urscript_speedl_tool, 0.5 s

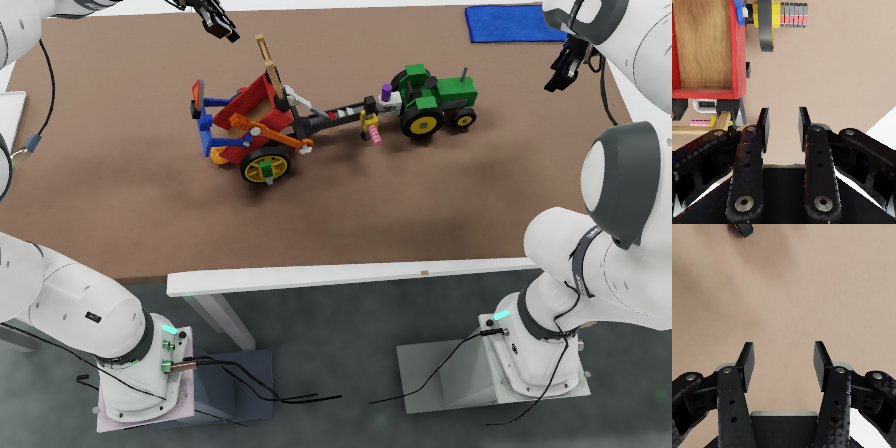R 464 731 710, -6 98 17, 39 -13 91, 53. L -208 647 750, 40 90 15, -33 -1 94, 28. Camera 914, 0 90 44, 100 0 0

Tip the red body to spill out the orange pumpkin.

speedl(in_tool([0.000, 0.000, 0.000, 0.00, 0.00, 0.00]), a=5) # right
rq_move(98) # right
speedl(in_tool([-0.003, 0.023, 0.001, 0.00, 0.00, 0.00]), a=5) # left
rq_move(172) # left
